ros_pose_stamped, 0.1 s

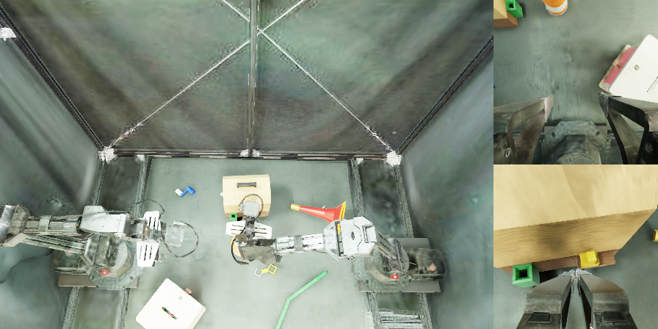R 142 -5 80, 69 -9 -72, -11 -99 2, 0. L 1 255 233, -1 -28 -96, -100 1 1, 51. Camera -229 12 1245, 45 0 -89, 2 -100 1
right_pose: {position: {x: 0.1415, y: -0.0048, z: 0.0799}, orientation: {x: 0.927, y: -0.046, z: 0.372, w: 0.029}}
right_gripper: {position: 0.0000}
left_pose: {position: {x: 0.0009, y: 0.2548, z: 0.2332}, orientation: {x: 0.698, y: -0.702, z: 0.097, w: 0.104}}
left_gripper: {position: 0.0508}

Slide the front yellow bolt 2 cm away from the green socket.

right_pose: {position: {x: 0.1515, y: -0.0036, z: 0.0853}, orientation: {x: 0.924, y: -0.052, z: 0.379, w: 0.019}}
left_pose: {position: {x: 0.0009, y: 0.2549, z: 0.2334}, orientation: {x: 0.699, y: -0.701, z: 0.096, w: 0.103}}
